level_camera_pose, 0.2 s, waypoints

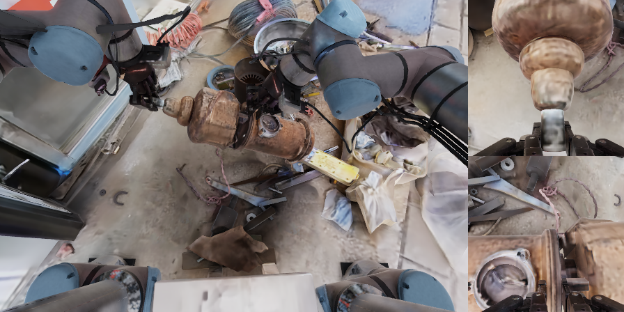R 53 521 371, -43 90 2, -90 -43 6, 19. L -225 489 382, 0 100 -1, -6 -1 -100, 28. Camera 754, -1 91 41, 100 1 0
R513630343457590502410457506019 L444622346500600499494499400028

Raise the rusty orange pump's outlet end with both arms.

R516629343453588502412453506000 L448617345501600500494500400000
